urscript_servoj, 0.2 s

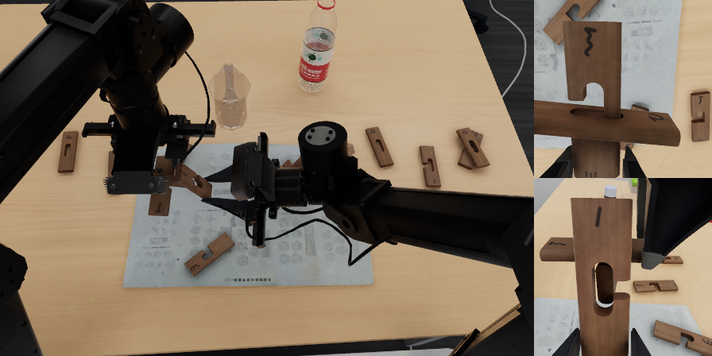R joints 39 97 46 32 -44 -25, 276 56 140, 10 97 -23, 99 -7 13, 28. L joints -28 110 114 -93 4 157, 308 123 176, -7 -7 -100, 9 99 -7, 28. Camera -1 4 704, 46 -5 -88, -5 -100 3
servoj([0.6793, 1.6959, 0.8070, 0.5584, -0.7656, -0.4279]) # right
rq_move(174) # right
servoj([-0.4883, 1.9255, 1.9831, -1.6153, 0.0775, 2.7400]) # left
rq_move(174) # left

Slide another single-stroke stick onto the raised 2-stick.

servoj([0.6762, 1.7015, 0.8023, 0.5639, -0.7690, -0.4318]) # right
rq_move(255) # right
rq_move(254) # left
